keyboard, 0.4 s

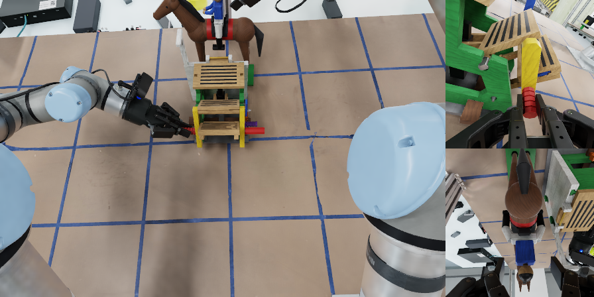R 5 485 616, -69 72 4, -7 0 -100, 65. L -136 694 364, 86 45 -23, -2 -42 -91, 20. Camera 791, -5 91 40, 100 5 0

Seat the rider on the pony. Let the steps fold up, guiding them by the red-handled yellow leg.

L> r5 w6 x20
